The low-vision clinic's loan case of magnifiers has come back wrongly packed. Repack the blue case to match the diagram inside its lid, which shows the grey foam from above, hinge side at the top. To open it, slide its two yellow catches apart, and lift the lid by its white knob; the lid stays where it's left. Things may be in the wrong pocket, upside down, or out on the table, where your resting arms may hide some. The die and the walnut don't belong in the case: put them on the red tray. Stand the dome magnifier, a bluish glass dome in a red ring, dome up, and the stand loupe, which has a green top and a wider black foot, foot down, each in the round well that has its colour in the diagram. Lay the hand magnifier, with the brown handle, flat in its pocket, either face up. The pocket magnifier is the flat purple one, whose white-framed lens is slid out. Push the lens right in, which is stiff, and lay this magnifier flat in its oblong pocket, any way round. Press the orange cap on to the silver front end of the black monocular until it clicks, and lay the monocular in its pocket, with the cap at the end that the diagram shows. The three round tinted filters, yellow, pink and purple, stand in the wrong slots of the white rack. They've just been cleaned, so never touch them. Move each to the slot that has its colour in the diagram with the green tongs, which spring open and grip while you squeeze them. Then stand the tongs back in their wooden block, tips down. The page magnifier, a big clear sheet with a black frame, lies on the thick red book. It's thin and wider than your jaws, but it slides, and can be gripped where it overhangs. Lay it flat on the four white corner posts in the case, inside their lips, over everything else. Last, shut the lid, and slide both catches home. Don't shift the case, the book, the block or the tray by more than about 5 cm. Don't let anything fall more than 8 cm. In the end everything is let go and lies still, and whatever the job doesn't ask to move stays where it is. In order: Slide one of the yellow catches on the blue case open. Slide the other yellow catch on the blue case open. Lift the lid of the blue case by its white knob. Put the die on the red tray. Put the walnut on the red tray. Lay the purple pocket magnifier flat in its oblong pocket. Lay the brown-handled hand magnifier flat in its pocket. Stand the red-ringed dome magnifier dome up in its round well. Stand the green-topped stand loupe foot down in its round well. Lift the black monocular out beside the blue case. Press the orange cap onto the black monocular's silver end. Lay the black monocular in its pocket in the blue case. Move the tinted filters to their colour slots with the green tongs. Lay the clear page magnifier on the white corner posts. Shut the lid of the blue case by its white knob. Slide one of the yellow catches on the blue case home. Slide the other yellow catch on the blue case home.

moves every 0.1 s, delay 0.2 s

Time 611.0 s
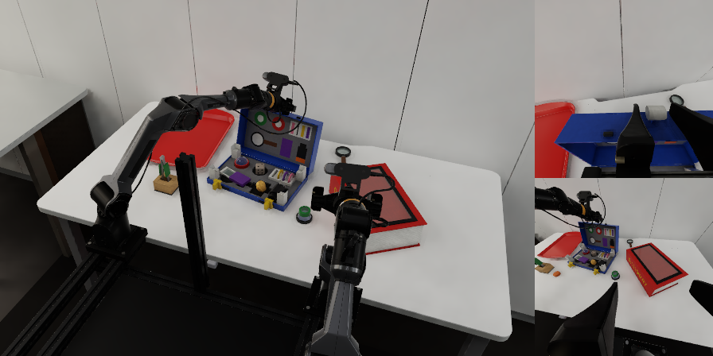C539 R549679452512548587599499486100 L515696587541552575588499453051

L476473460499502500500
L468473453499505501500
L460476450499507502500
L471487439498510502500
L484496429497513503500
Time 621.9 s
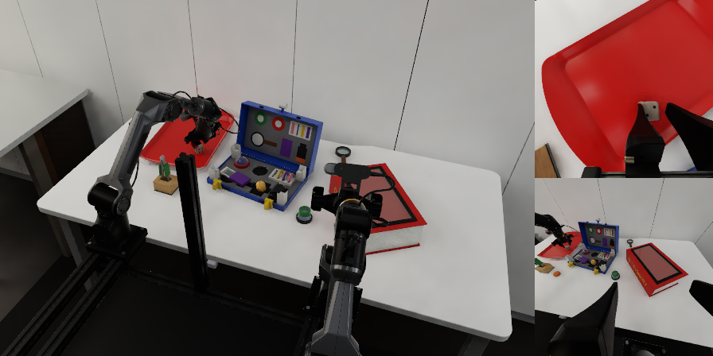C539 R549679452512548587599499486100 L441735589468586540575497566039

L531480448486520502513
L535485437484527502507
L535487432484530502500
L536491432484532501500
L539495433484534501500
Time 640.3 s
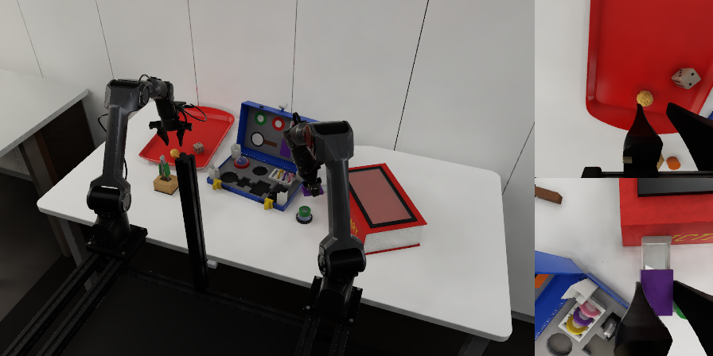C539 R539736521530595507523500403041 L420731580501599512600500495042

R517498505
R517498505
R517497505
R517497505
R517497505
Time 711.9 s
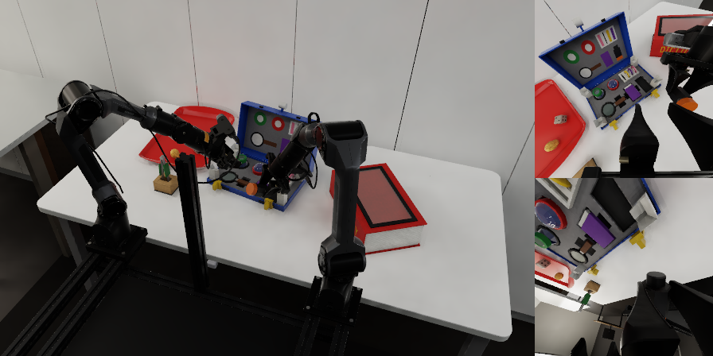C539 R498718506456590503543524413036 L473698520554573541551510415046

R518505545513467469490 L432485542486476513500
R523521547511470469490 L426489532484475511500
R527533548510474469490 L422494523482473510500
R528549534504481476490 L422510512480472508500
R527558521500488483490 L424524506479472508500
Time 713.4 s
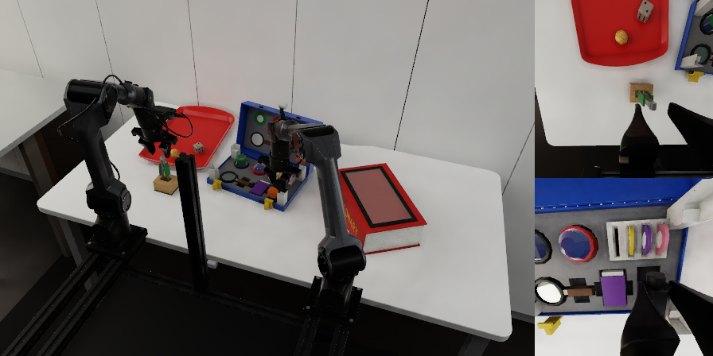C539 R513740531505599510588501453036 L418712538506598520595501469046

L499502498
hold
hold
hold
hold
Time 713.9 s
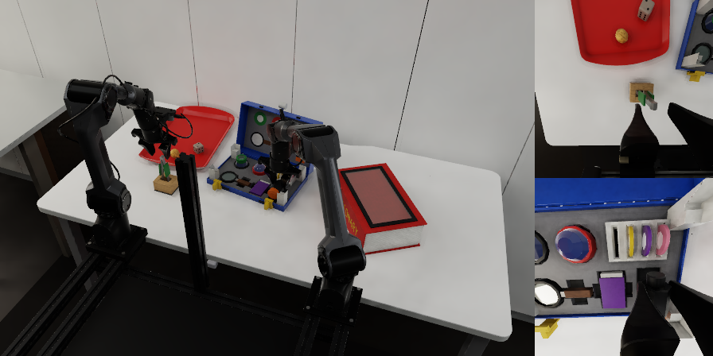C539 R513740531505599510588500453036 L418713538506598520595501469046

R499501499500499500490
R497502499500498500490
R498504499
R498505500
R498506499
R498506499
R498506500
R498506500
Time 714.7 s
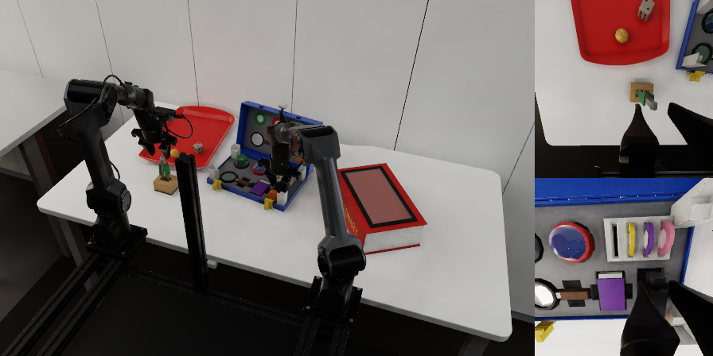C539 R513742531505599510589500454036 L418713538506598520595501469046

R498504500
R498502500
R498501500
R498501500
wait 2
R498501500500500500514
R498501500500500500507
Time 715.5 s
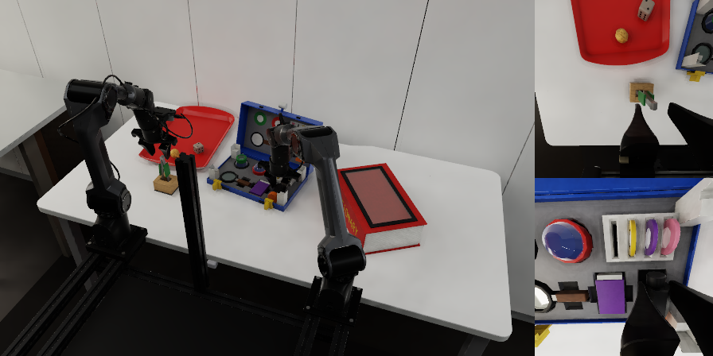C539 R513744531505599510589500454036 L418713538506598520595501469046

R499500500
hold
hold
hold
hold
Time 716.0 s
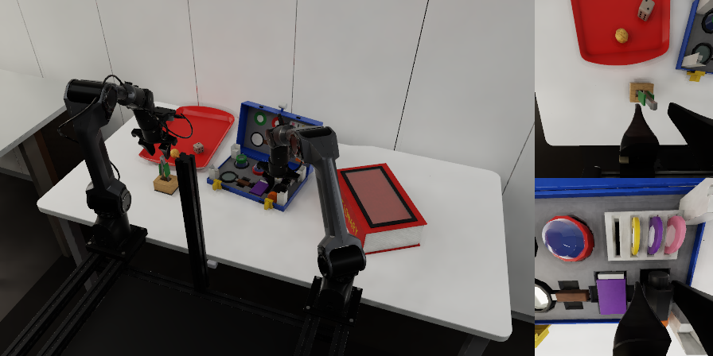C539 R512744531505599510589500455042 L418713538506598520595501469046

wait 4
R500486498 L503511501500503500500
R499473497499501501500 L505522501501507500500
R507459495501500502500 L504534501501506501500
R514451494503499502500 L503541501500503500500
R527446486507495503500 L504538501
R541445479510493503500 L504534501
R549448469513491501500 L504522501
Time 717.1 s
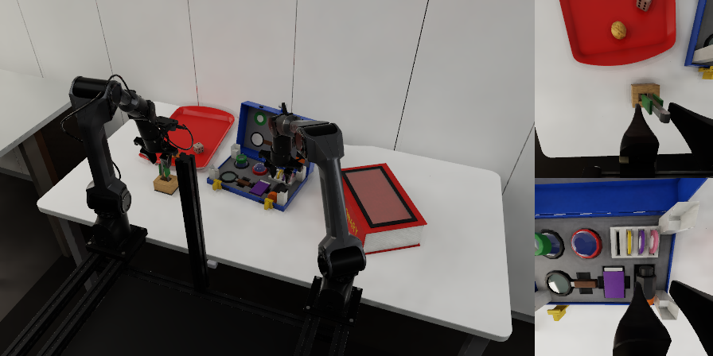C539 R516729530504599515590503457042 L418724538506598521593502464046

R550451465517490499500 L503513500
R551457461520488496500 L503506500
R554462459522487492500 L503504499
R556467463525486489500 L503504499
R556471467526486487500 L503504499
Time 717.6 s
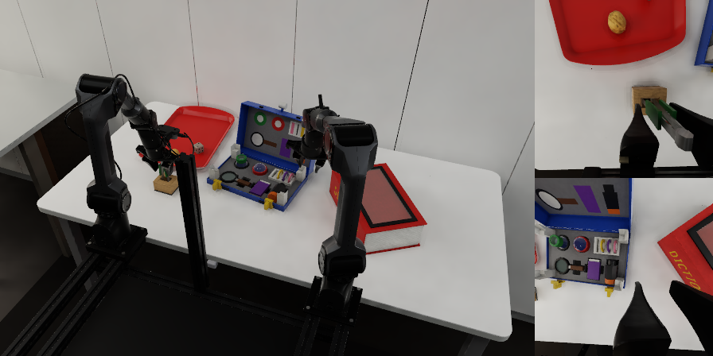C539 R539708514502593536595509470042 L418729539506597522593502464046

R547478475523488486500 L502503499499500499474
R537484481519490487500 L501501499499500500474
R519491491512494493500 L500500500500500500487
R507495498507497497500 L500500500
R500497502504499500500
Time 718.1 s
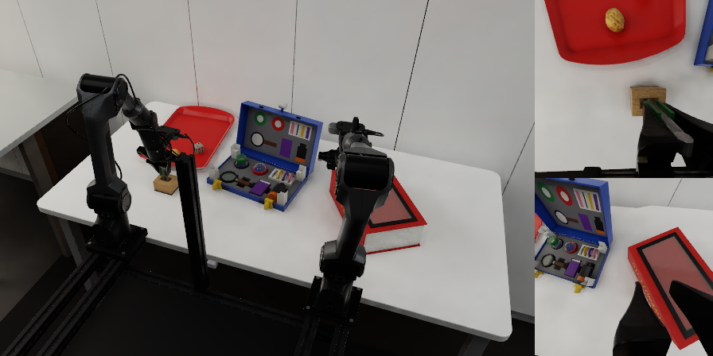C539 R559700504509579561599498487042 L419730538507598521593501464022

R499498502
R499498501
hold
hold
hold
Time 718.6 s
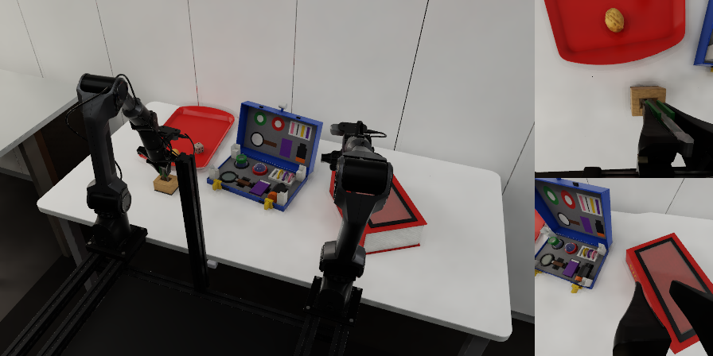C539 R559699504509577563599499488042 L419730538507598521593501464022

hold
hold
L500491501
L499482502
L499473502
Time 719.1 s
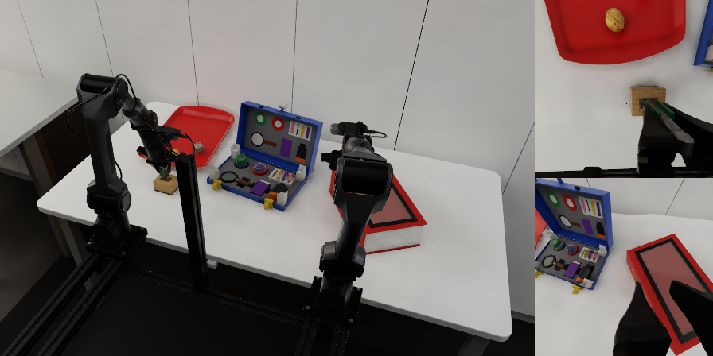C539 R558699504509576564599499487042 L419730538507598521593501464022

L499467503
L499468503
L498471502
L498475502
L498477501
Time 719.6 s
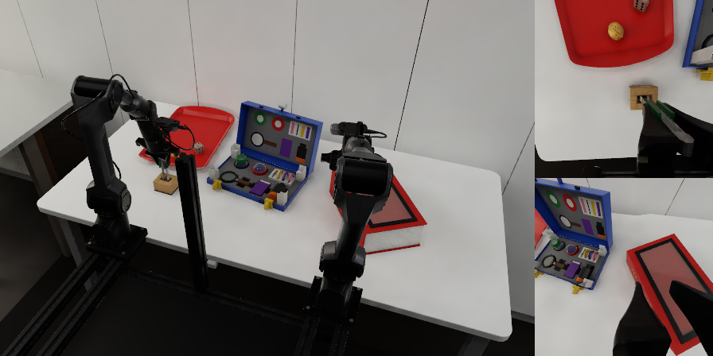C539 R558699504509576564599499487042 L419720539507598520593501463022

L514481498
L530484496501501499500
L553485492502502499500
L568484490503502498500
L577484491504502498500
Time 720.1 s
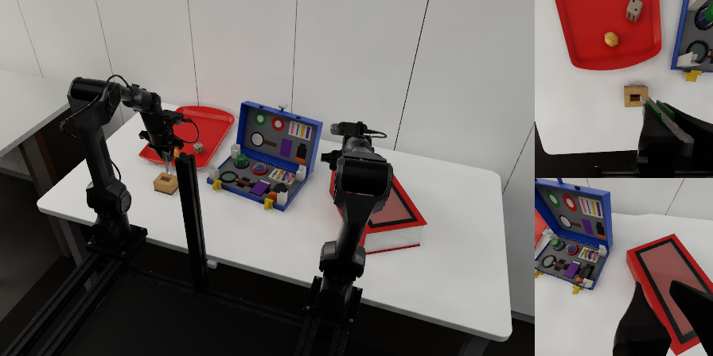C539 R558699504509576564599499487042 L428715537508598520593501462022

L579486492503501498500
L579489495503501498500
L579491497503501498500
L579494501503501498500
L579495504503501498500
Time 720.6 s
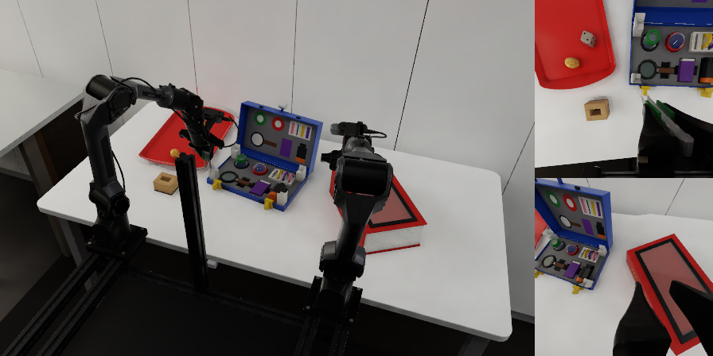C539 R558699504509576564599499487042 L462711535511596525591500458022

L578498508503501499500
L578499510503501499500
L575500511502501499500
L572500512502501499500
L563499511502501499500
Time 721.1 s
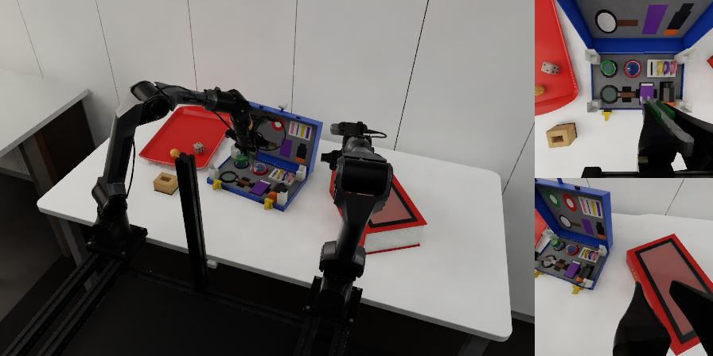C539 R558699504509576564599499487042 L496712538515595528589500455022

L556498510502501500500
L539504507
L526510505502500500500
L511508504
L503501504
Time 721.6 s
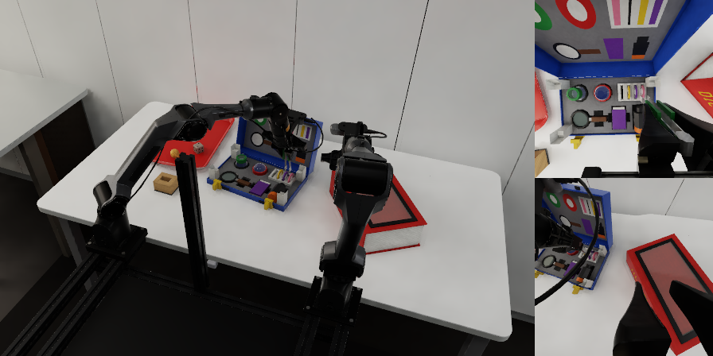C539 R558699504509576564599499487042 L519716541517594530588499453022

L501494503
L501490504
L501490503
L501490503
L501492503
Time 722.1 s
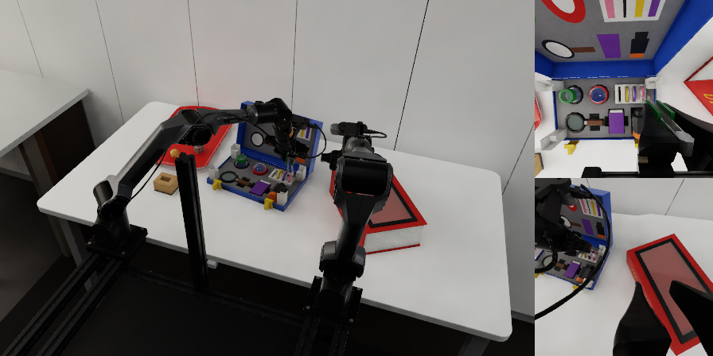C539 R558699504509576564599499487042 L520719541515594530589500453022

L500493502
L499495501
L499497500
hold
hold
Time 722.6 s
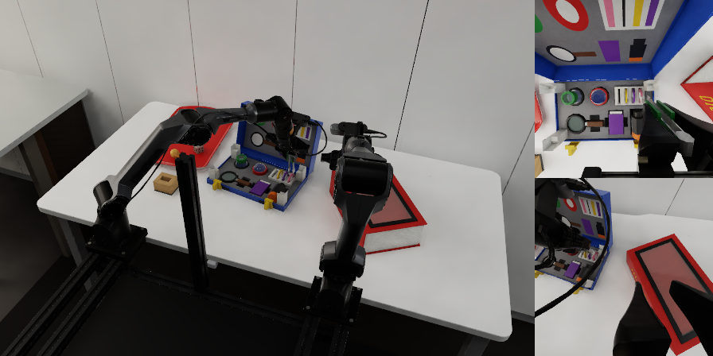C539 R558699504509576564599499487042 L520717542517593531588500453022

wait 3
L499504500
L499507500
L499507500
L500505501
L501505501
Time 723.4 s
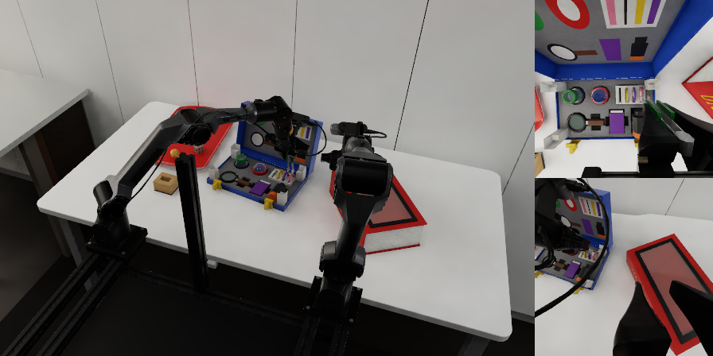C539 R558699504509576564599499487042 L519718542515594531589501454022

L501507501
L501511501
L501514501
L501516502
L501517502
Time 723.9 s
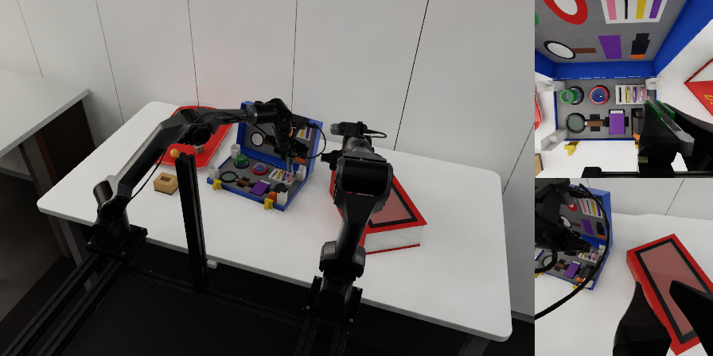C539 R558699504509576564599499487042 L519720542516594531589500454022

L501514502
L500511502
L500509502
L500508501
L500508501
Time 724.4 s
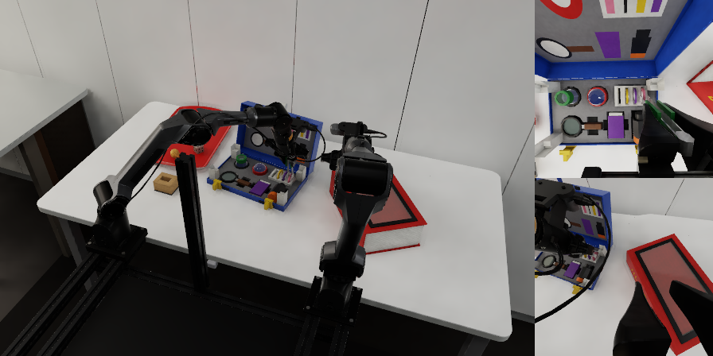C539 R558699504509576564599499487042 L520722542516594531589500454022

L500507501
L500506501500500500492
L500505501500500501492
L500503500500500500495
hold
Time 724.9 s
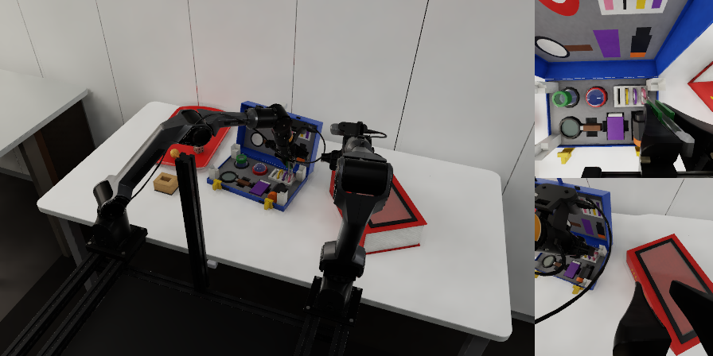C539 R558699504509576564599499487042 L520724542516594531588500453017

hold
hold
L499501500500500501507
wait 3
L499485499500500499500
L498469497501500498500
L497459497
L498450498502501497500
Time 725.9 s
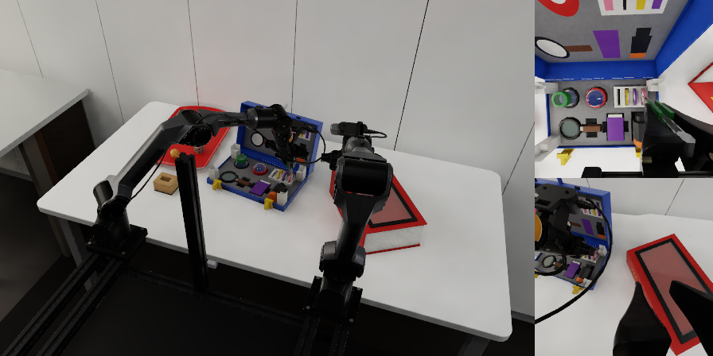C539 R558699504509576564599499487042 L520723542516593532589500454017

L499460498501501497500
L500472498
L502480498
L501484498
L492485505
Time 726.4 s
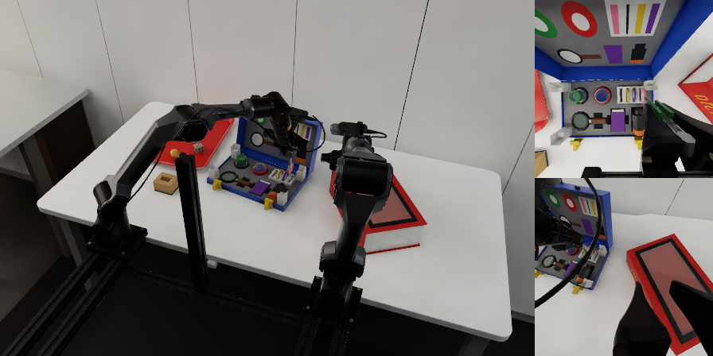C539 R558699504509576564599499487042 L519713542518593533589500454017

L484487512500500499500
L477489516
L474490519500500499500
L477490516
L481490513499501498500
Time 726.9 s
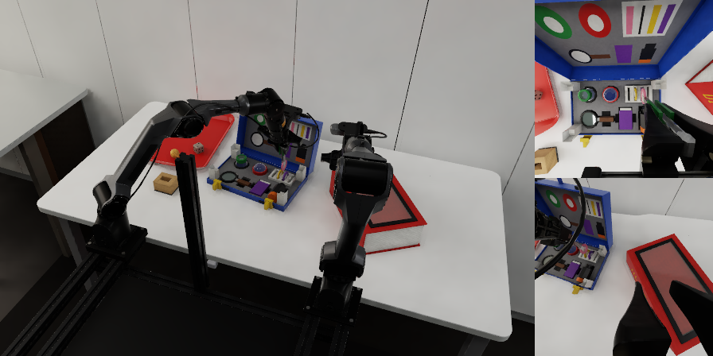C539 R558699504509576564599499487042 L511712546515593533589502454017

L490489507499501497500
L498489502500501497500
L503497499501501497500
L505504498501501497500
L505509498501501497500
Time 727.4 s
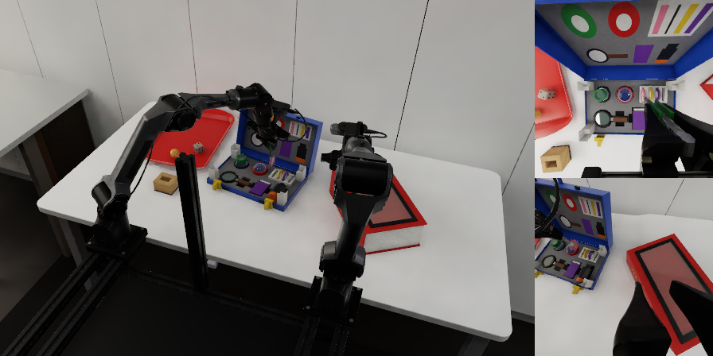C539 R558699504509576564599499487042 L505712551514594532589502455017

L505510498500501497500
L505505498
L505500499
L504496499
L504495499
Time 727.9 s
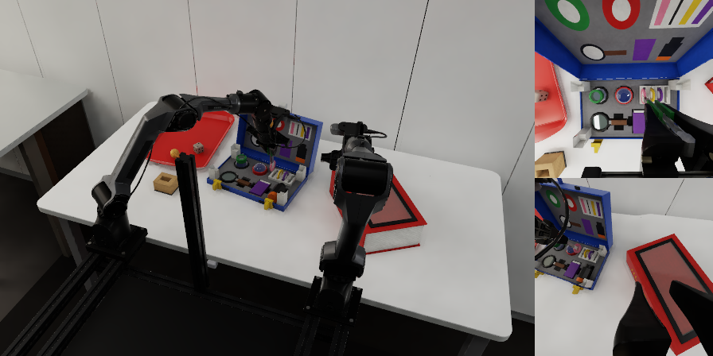C539 R558699504509576564599499487042 L505717550515594531589501454017

L504495499
L504495499
L503495499
L503495499
L503496499
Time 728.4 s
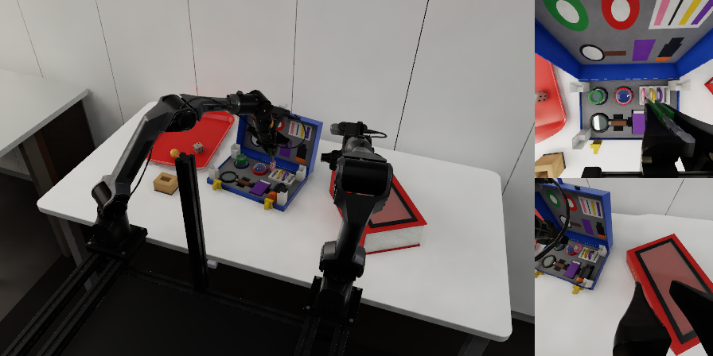C539 R558699504509576564599499487042 L505717550515594532589501454017

L502496499
L502496499
L502497500
L501498500
hold
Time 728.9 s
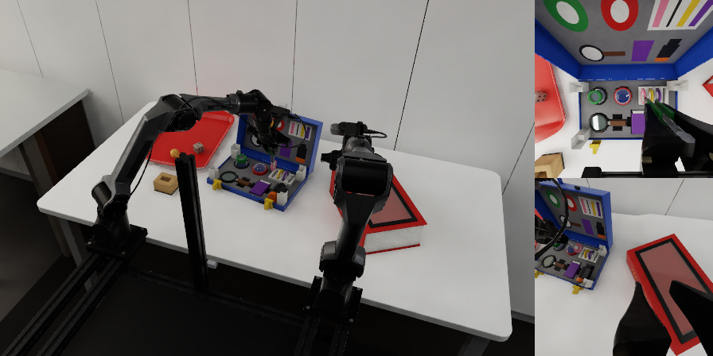C539 R558699504509576564599499487042 L505717550516593532589500454017

hold
L503503498
L505508496501501500500
L504513496
L502519498
L499523499
L498525499
L497520499
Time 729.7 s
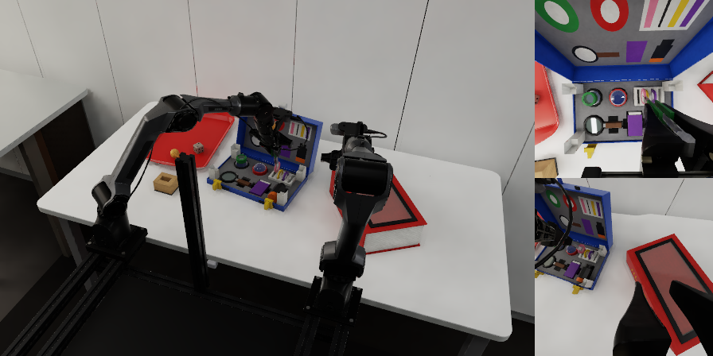C539 R558699504509576564599499487042 L508719549519593532588498453017

L496517499
L495517499499500503500
L494517498498500504500
L494516498498500504500
L494516498498500504500
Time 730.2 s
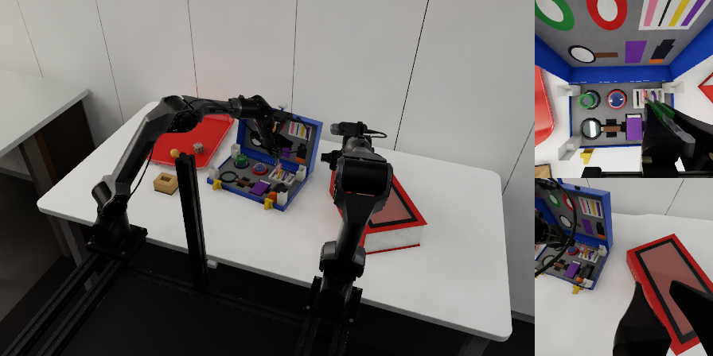C539 R558699504509576564599499487042 L509719549521592533588497453017

L494516498498500504500
L494514498499500504500
L494512498499500503500
L496506499
L500497502
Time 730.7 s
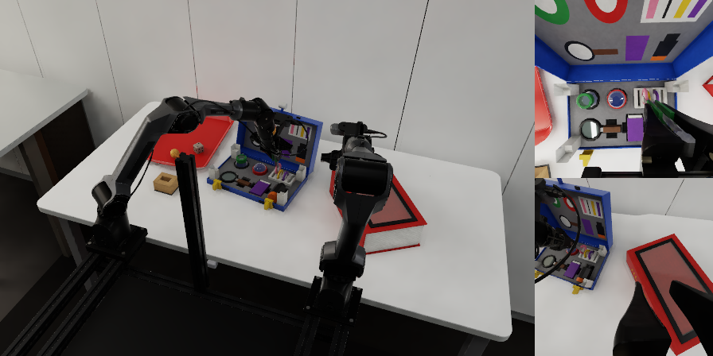C539 R558699504509576564599499487042 L508724548517593531588499453017

L502492503
L501493503
L501493503
L501493503
L502494502
L502494501
